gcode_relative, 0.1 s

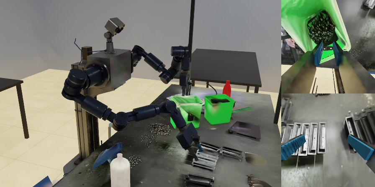R 732 -228 96, 57 -3 -82, -6 -100 0, 92. L 515 247 256, 1 -1 -100, 9 -100 1, 22. Base. Camera 940 -1519 911, -37 86 -34, 92 39 0

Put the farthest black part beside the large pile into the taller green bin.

T2 G91 G1 X-0.1 Y3.1 Z0.2 A0.0 B-0.1 C0.5 S17.2
M100 (base) 0.0 0.0 0.1
